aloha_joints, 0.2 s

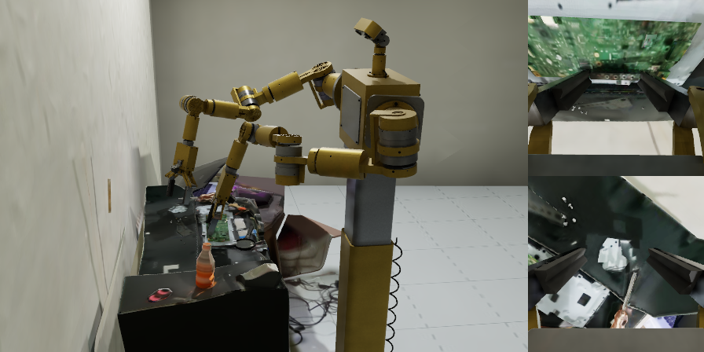R joints -26 74 65 -44 35 88 -18, 643 -204 44, 23 18 -96, 62 -78 0, 91. L joints 6 110 16 -38 -76 74 100, 522 6 25, 36 1 -93, -3 100 0, 75. Camera 509 1776 864, -10 -93 -34, -99 10 0
[0.108, 1.922, 0.273, -0.669, -1.321, 1.289, 1.738, 0.83, -0.454, 1.286, 1.126, -0.773, 0.604, 1.533, -0.307, 1.00]

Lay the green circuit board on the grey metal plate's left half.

[0.108, 1.922, 0.273, -0.669, -1.321, 1.289, 1.738, 0.37, -0.477, 1.285, 1.126, -0.782, 0.608, 1.511, -0.314, 0.93]
